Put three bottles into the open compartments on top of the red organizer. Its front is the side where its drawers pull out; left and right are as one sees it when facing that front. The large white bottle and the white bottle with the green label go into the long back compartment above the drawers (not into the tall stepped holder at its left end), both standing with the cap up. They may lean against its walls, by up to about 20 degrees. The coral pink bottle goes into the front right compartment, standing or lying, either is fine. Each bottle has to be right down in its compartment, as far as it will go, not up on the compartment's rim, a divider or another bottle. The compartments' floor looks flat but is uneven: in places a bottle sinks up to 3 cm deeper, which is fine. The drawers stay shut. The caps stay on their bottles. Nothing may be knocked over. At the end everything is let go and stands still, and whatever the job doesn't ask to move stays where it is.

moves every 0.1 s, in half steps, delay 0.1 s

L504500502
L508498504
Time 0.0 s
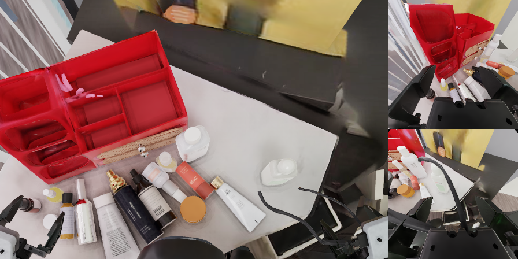C575 R565693259472558577595505531082e561690195 L423695262535528589593499464082e440703198

L523496511504502498500
L537492518506502498500e511498489
L563486529508504496495e518504493
L584482538512508495495
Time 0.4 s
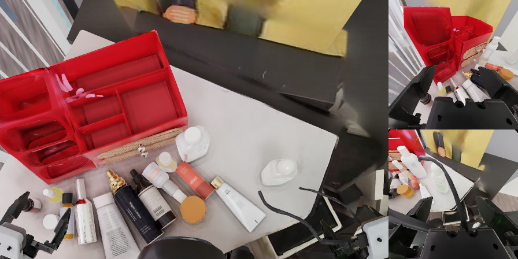C575 R565693259472558577595505531082e561690195 L428694264535525590593499464081e441704198

L608478550516508493492
L621476554516508495494
L639476557516506493492
L653468560523502483494
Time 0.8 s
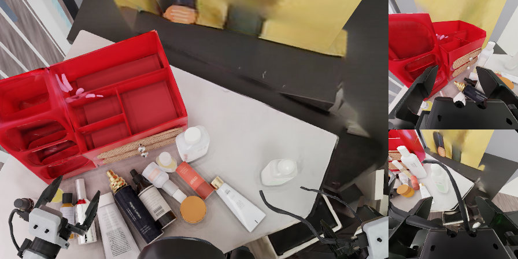C575 R565693259472558577595505531082e561690195 L444693273537523590592504461072e438698196

L647476554523484475491
L630494543515466477494
L607526525499452486492
L607566513482446493494e642674657
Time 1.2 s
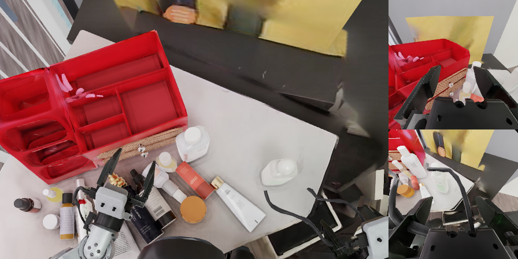C575 R565693259472558577595505531082e561690195 L470686285530502595595502470061e417682218

L614584498475460511493
L580572502483458521495
L552540511495464518500e626552498
L539522512499472512500e599534479
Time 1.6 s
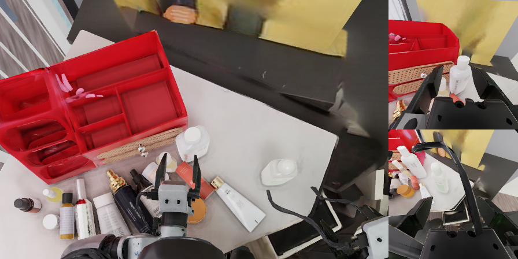C575 R565693259472558577595505531082e561690195 L490697286506514599600497494053e443705237

L517508513503478510500
L511498513506486506500
L506494508506492504500
L504490504506496500500e514504491
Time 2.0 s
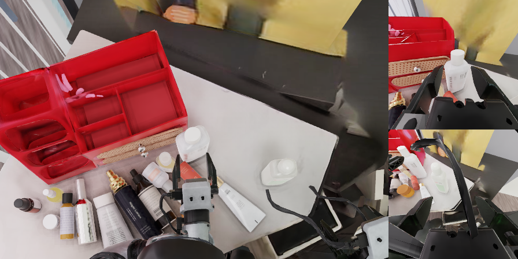C575 R565693259472558577595505531082e561690195 L494701288494516599600502506053e455709234

L502486502506498498500e508504490
L500488502
L500486502
L502486502
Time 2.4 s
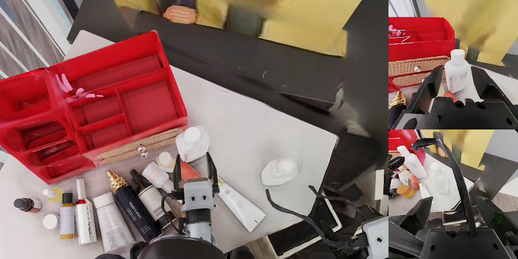C575 R565693259472558577595505531082e561690195 L494701288492515599600503507053e456710233

L502488502
L502488502
L502488502
L502488500
L502488500
L502490500
L502490500
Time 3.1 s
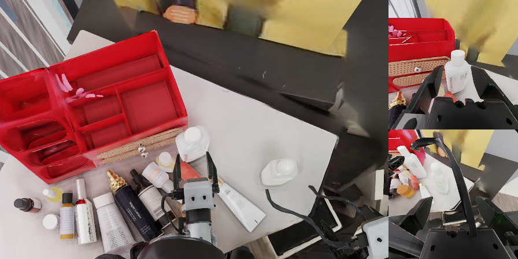C575 R565693259472558577595505531082e561690195 L494700288492515599600503507053e456710233

L502490500
L502490500
L502490500
L502490500
L502490500
L502492500
L502496500
hold
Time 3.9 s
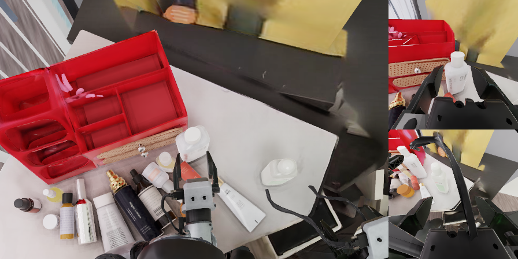C575 R565693259472558577595505531082e561690195 L494699288492514599600502507053e457710233

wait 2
L500500504
L500500508
L499504520
L496508532e511504487
L496512542498500500494e513504487
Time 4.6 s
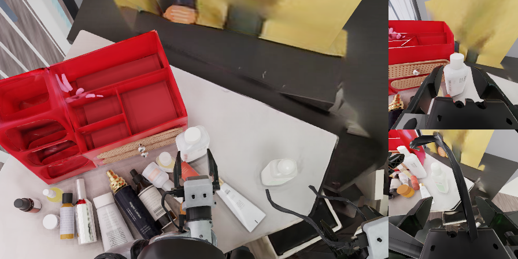C575 R565693259472558577595505531082e561690195 L495699290493513599600501507053e457710234

L490512548500498502494
L492510544
L494510538
L495510528
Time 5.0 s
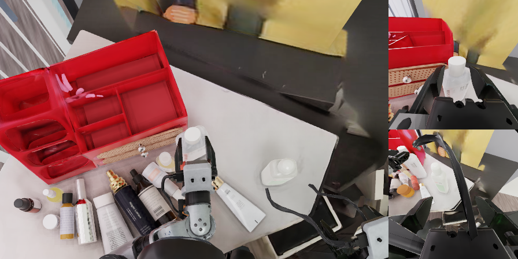C575 R565693259472558577595505531082e561690195 L494701297493513599600502507047e458710233

L497508520
L497504512498500500460
L498502506500500500460
L498502502500500500469
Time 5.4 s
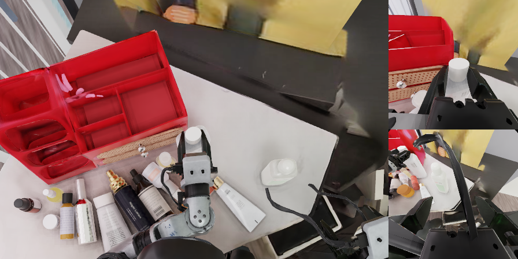C575 R565693259472558577595505531082e561690195 L494702300493514599600502507033e458709235

L498502502500500500469
L498502502500500500469
hold
hold
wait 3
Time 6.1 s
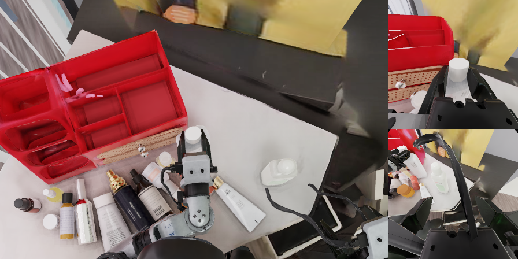C575 R565693259472558577595505531082e561690195 L494702300493513599600501507033e458709235

hold
L502498500498502500490
L504496502498504500490
L516482503498514502490
L528470505500524500490
L544440510500538498490
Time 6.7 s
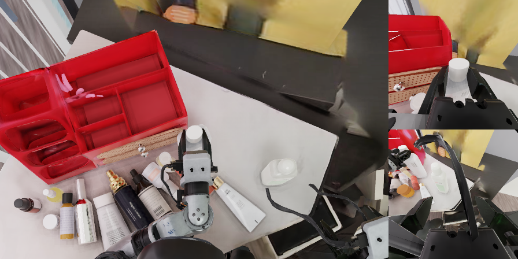C575 R565693259472558577595505531082e561690195 L495701301498515599600503502033e458709237

L555420517500546498490
L557392525500550498490
L553380531498548500490
L532366540496532498490e558420583
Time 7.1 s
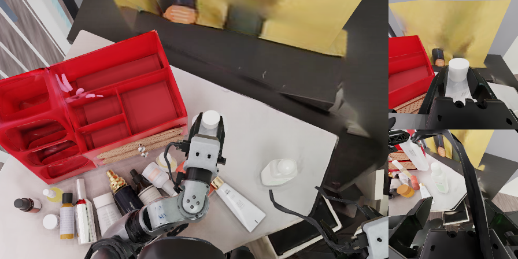C575 R565693259472558577595505531082e561690195 L504685305524514596597503475033e460702247

L516364547496520498490e562402577
L493368556496504500490
L481370561
L467390560494492500490
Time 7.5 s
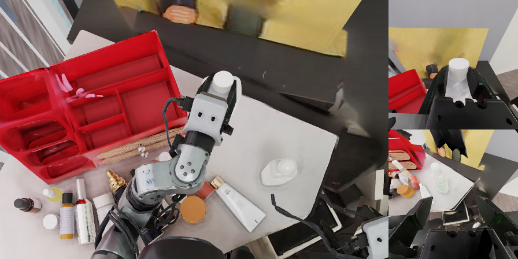C575 R565693259472558577595505531082e561690195 L507658314535511593594502465033e469685262

L455412560494488498490
L429444560496482498490
L413460558498480498490
L395482555500478498490
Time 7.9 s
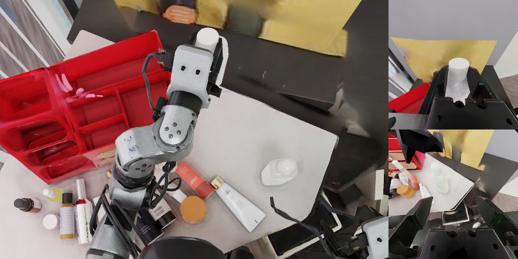C575 R565693259472558577595505531082e561690195 L498644325527514595596502472033e466669267

L391494549502478496490
L398502541502478496490
L410506535502480498490
L433500525504486498490
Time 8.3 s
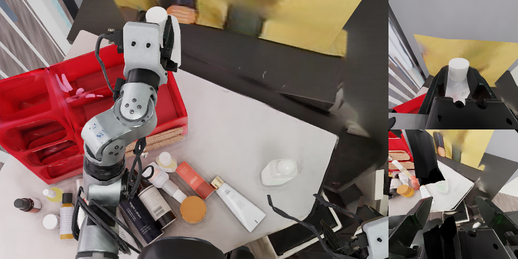C575 R565693259472558577595505531082e561690195 L478646334513516598599501487033e456669268

L445496519504488498490
L467490512504494498490
L476488509504496498490
L490486503
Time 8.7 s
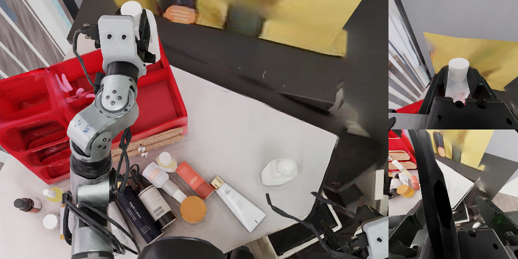C575 R565693259472558577595505531082e561690195 L469648337507517598600500493033e452669268

L494484500
L498484500
L498482498
L498484498
L498484498
L498482498
L498482498
L498482498
L498482498
L498482498
L498482498
L500484498
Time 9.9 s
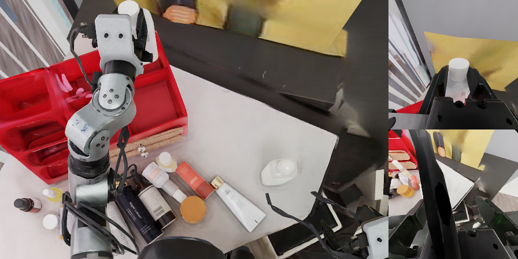C575 R565693259472558577595505531082e561690195 L468648338506517598600500493033e451669267

L500488500
L500492500
L500494500
L498496500
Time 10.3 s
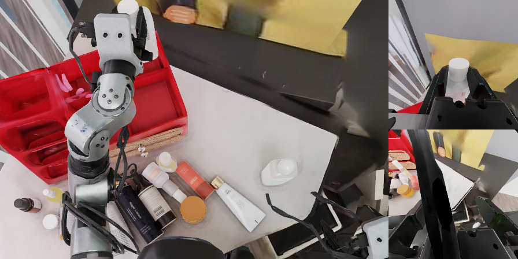C575 R565693259472558577595505531082e561690195 L468647338507515599600500493033e451669268

L498496500
L498496500
hold
L500496500
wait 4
L500502500
L500506500
L500520504500498500490
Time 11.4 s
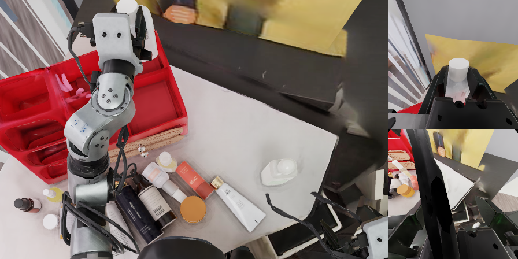C575 R565693259472558577595505531082e561690195 L468646338506515599600500494033e451669267

L498534506
L498548506
L502556504
L504558502
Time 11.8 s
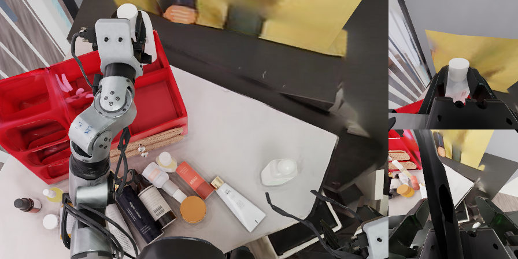C575 R565693259472558577595505531082e561690195 L467654339505516599600500495033e450674266

L506556500
L506548500
L504542500
L504532498
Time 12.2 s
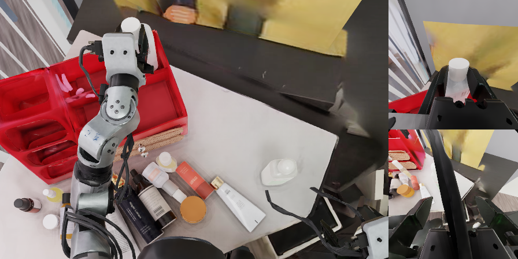C575 R565693259472558577595505531082e561690195 L466664339505516599600500495033e448682263

L506526498
L506516498
L504512498
L502508498
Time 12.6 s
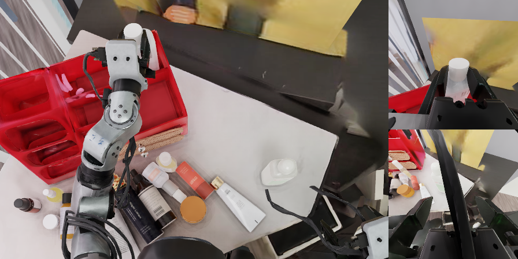C575 R565693259472558577595505531082e561690195 L467669339505515599600500495033e448685262

L502506498
L502506500
L502508500
L502508498
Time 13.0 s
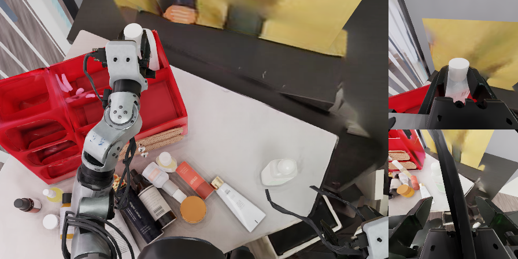C575 R565693259472558577595505531082e561690195 L467669339505514599600500495033e448685262

L502506498
L502506498
L502508498
L502508498
L502506498
L502506498
L502508498
L502508498
L502506498
L502506498
L502508498
L502506498
L502506498
L502508498
L502508498
L502506498
L502506498
L502506498
L502506498
L502508498
L500506500
L500506500
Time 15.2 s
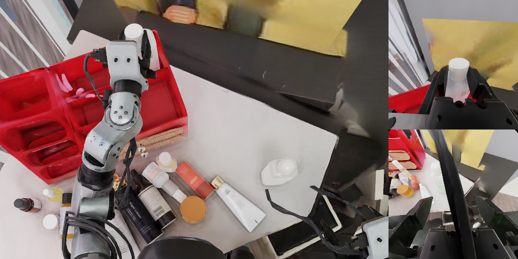C575 R565693259472558577595505531082e561690195 L467669339505514599600500495033e448686261

L500506500
L500506500500498500518
L500506500500498500518
L500506500500500500514
L500506500
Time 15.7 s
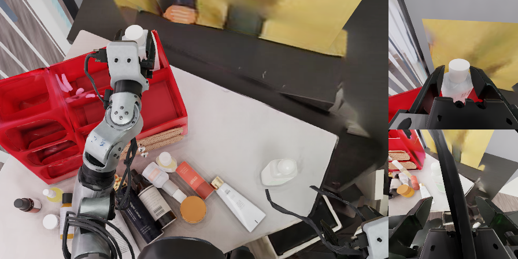C575 R565693259472558577595505531082e561690195 L467669339505513599600500495048e448686261

L500508500
L498506500
L498506500
R498500502502500500500 L498506496
R494502504504498502500 L498504492
R481504515514494505494 L495500474
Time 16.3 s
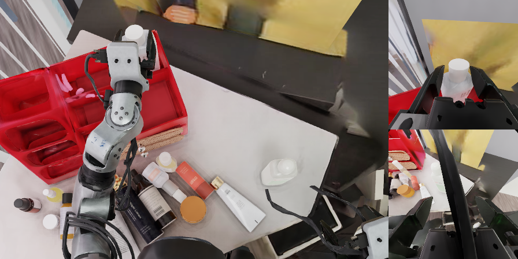C575 R565693259472557577595506530082e560691195 L468668339505513599600500495049e448686261

R471506523522490505494 L494498460
R454510534534486508488e452536492 L485492437498504502500
R442512543540482510491e442538491 L476486423498508502500
R429510548547476514488 L448484411498522500507
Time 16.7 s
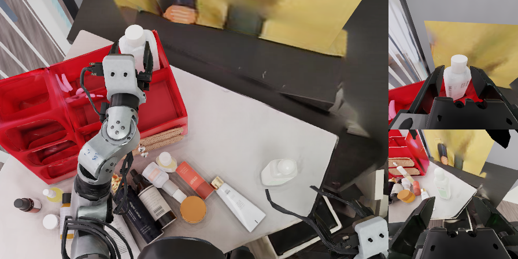C575 R560695263467544583594505535070e554696196 L466667331506513599600500494049e445688259

R431508551547478514491 L428484410500532500507
R442508541540480508491 L410486409502540500510
R454508534532484504495 L413484407502546498507
R467504522522488501500 L410478411504546496509
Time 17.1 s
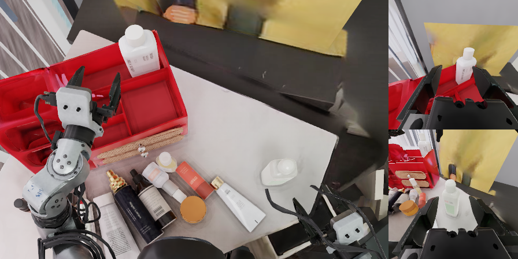C575 R550698270455519587589504546057e543703197 L452665315524514596597501476060e431689249

R473502515516492503500e490504501 L412470415506544492506
R484498507508494500500e500498494 L414470428508536492507
R486494503506494502500 L417470436508530494500
R490492501504496500500 L432476450506522496500
